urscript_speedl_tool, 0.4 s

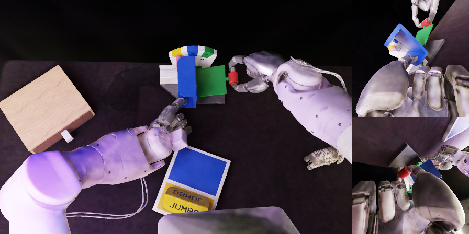R 167 961 449, -47 88 0, 1 0 -100, 30, tips -57 -75 197, -51 -111 197, -28 -77 100, -9 -79 93, 10 -87 83. L 25 988 390, 69 2 73, 0 100 -3, 5, tips -43 88 191, -43 101 190, -23 75 103, -3 77 97, 16 85 87. Camera 1050, 0 95 33, 100 0 0

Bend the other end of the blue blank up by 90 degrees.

speedl(in_tool([0.034, 0.001, 0.060, 0.00, 0.00, 0.00]), a=5) # right
rq_move(231) # right
set_thumb([0.000, 0.000, 0.000]) # right
set_index([0.000, 0.000, 0.000]) # right
set_middle([0.000, 0.000, 0.000]) # right
set_ring([0.000, 0.000, 0.000]) # right
set_little([0.000, 0.000, 0.000]) # right
speedl(in_tool([0.000, 0.000, 0.000, 0.00, 0.00, 0.00]), a=5) # left
rq_move(255) # left
set_thumb([0.000, 0.000, 0.000]) # left
set_index([0.000, 0.000, 0.000]) # left
set_middle([0.000, 0.000, 0.000]) # left
set_ring([0.000, 0.000, 0.000]) # left
set_little([0.000, 0.000, 0.000]) # left
